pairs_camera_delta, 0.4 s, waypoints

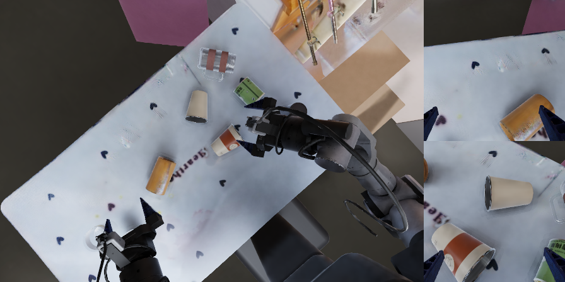R 95 -51 764, -71 -18 68, 22 -98 -3, 103. L -232 189 673, -45 -66 60, 84 -54 3, 103. Camera 930, 0 -5 -100

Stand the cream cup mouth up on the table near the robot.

R: position x=-2 y=+26 z=+52 rotation rx=+3.3 ry=+7.1 rz=-26.4
